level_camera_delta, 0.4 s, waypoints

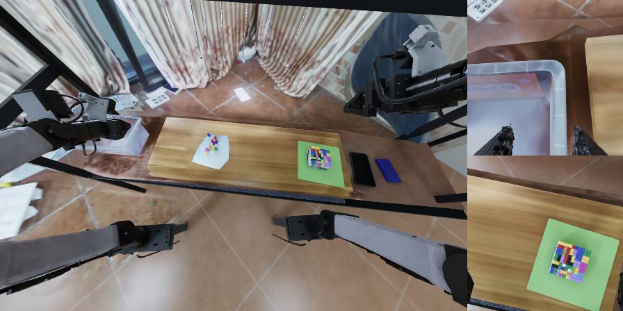R 334 236 242, -5 88 48, 100 0 9, 94. L -419 421 315, 3 71 70, 99 9 -13, 41. Camera 550, 2 91 41, 100 -2 0

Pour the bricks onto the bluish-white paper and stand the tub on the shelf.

R500500500 L516437462499533493499
